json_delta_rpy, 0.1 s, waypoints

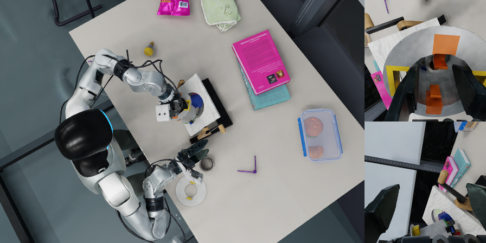R 307 -165 216, 100 3 2, 2 -17 -99, 83. L 308 -1 191, 26 -44 -86, -72 50 -48, 40. Camera 157 -260 1229, 12 20 -97, 85 -53 0

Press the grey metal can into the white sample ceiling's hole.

{"right": {"position": {"x": 0.2, "y": -0.1, "z": -0.1}, "rotation": {"roll": -0.1, "pitch": 0.1, "yaw": -0.1}}, "left": {"position": {"x": 7.8, "y": 1.6, "z": 6.9}, "rotation": {"roll": -2.1, "pitch": 2.0, "yaw": -2.3}, "grip": 0.72}}
